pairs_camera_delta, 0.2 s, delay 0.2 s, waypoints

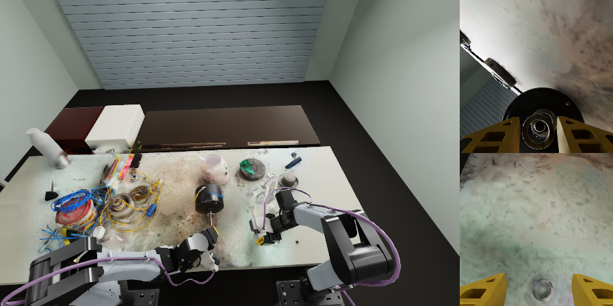R 106 321 800, -70 52 49, -18 -79 59, 44. L -73 304 778, 42 -16 89, -76 47 44, 23. Camera 847, -1 -67 -75

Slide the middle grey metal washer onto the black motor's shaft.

R: position x=+1 y=+0 z=+0 rotation rx=+0.2 ry=-0.4 rz=+0.4 grip=+1 | L: position x=+0 y=-3 z=+6 rotation rx=-0.2 ry=-0.6 rz=-0.1 grip=-4
